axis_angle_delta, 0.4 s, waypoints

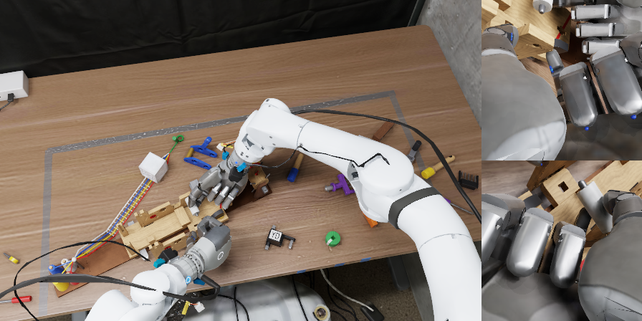R 489 117 75, -59 75 -29, -8 30 95, 18, tips -59 -150 230, -57 -176 231, -30 -145 134, -9 -147 131, 10 -154 122. L 424 103 77, 84 21 -51, 26 -97 2, 35, tips -62 146 224, -63 194 226, -30 153 127, -9 155 123, 10 161 115. Camera 47 80 1131, 46 -9 -88, -19 -98 0

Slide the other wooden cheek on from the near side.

right position: 0.0 0.0 0.0; gripper: 0.0; thumb: 0.0 0.0 0.0; index: 0.0 0.0 0.0
left position: 0.5 0.1 0.0; gripper: 0.0; thumb: 0.0 0.0 0.0; ring: 0.0 0.0 0.0
